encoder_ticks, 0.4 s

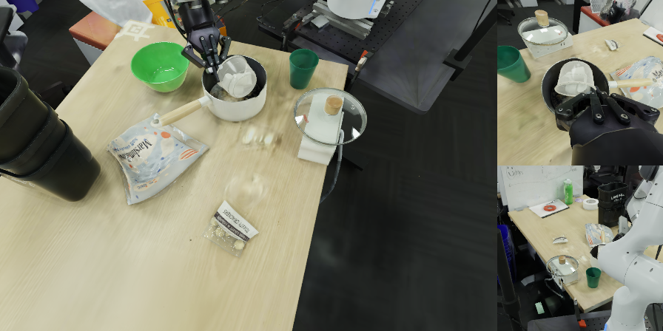R joints -54 30 30 -128 54 139 28, 530 -83 85, 32 66 -68, 94 -28 17, 5. Camera 867 304 577, -35 -30 -88, -64 77 -1
1433,2387,2395,588,2667,3635,2364,5

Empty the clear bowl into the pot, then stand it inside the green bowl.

1321,2494,2412,638,2745,3485,2220,0
